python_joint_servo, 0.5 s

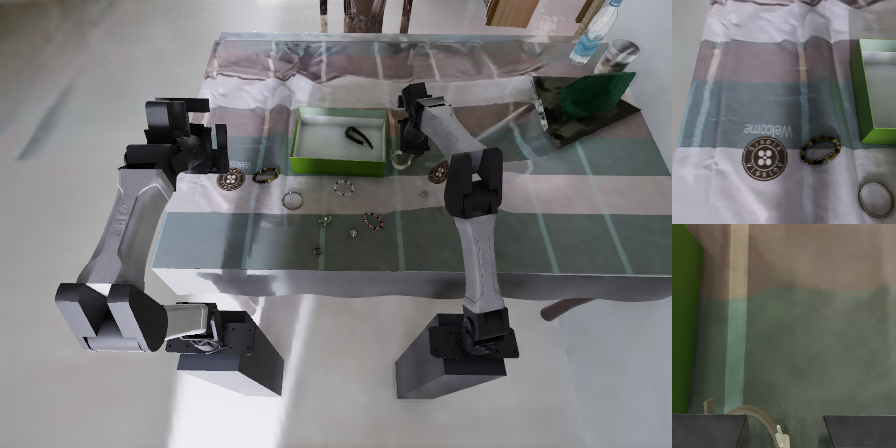R joints 13 143 127 -52 6 11, 527 -196 31, 40 -2 -92, 1 -100 2, 7. L joints 0 72 71 -41 1 0, 337 302 234, 75 -2 -66, -2 -100 1, 74. Camera -181 8 886, 49 1 -87, 2 -100 0
right.servo_j([0.219, 2.497, 2.223, -0.901, 0.108, 0.186])
right.gripper.move(0.007)
left.servo_j([0.002, 1.257, 1.243, -0.715, 0.015, 0.006])
left.gripper.move(0.074)

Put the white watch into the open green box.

right.servo_j([0.293, 2.450, 2.589, -1.154, -0.011, -0.079])
right.gripper.move(0.000)
